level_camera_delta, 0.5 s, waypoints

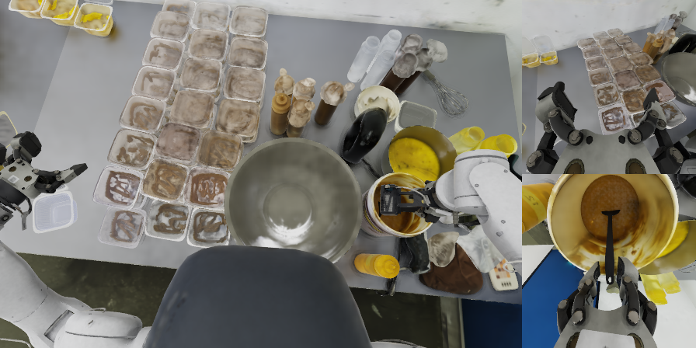R 404 705 108, 10 99 -1, 13 0 99, 30. L -427 564 209, 47 30 83, 87 -1 -49, 121. Camera 907, 0 97 26, 100 0 0

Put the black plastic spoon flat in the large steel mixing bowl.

R507570499503499500499
